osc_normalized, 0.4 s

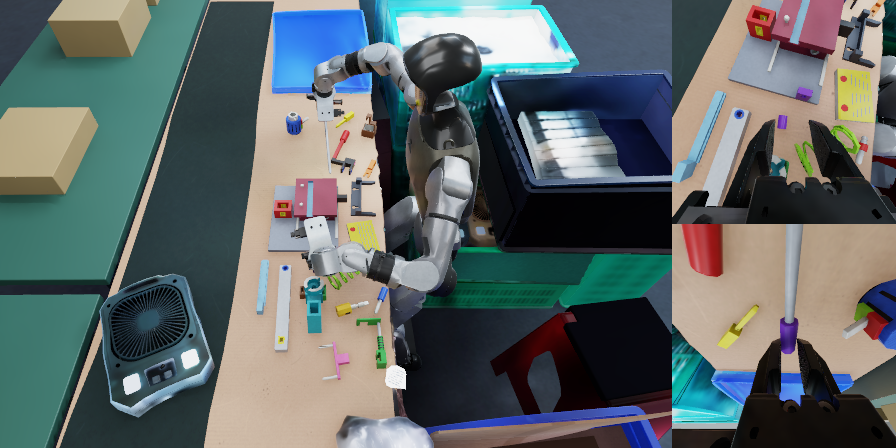R 239 -416 42, 1 -26 -97, 100 3 1, 16. L 268 146 81, 9 -63 -77, -98 -21 5, 37. Camera 260 737 948, -3 -61 -79, -100 5 0

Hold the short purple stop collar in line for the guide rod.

[0.000, 0.000, 0.000, 0.000, 0.000, 0.000, 1.00, 0.010, 0.022, -0.055, 0.121, -0.021, -0.129, 0.11]
